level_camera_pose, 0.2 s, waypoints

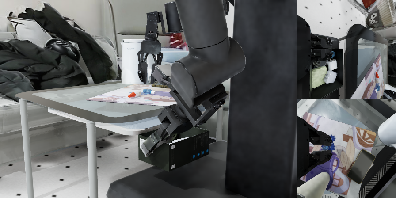R 0 150 1204, -7 100 7, 100 7 -5, 18. L 7 276 745, -47 74 48, 72 0 69, 2. Camera 198, 0 18 98, 100 0 0
R500537551493600507600507495018 L502569436453574548572500569002

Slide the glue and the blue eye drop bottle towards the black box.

R500543551498600505600502498018 L502569436453574548572500569000
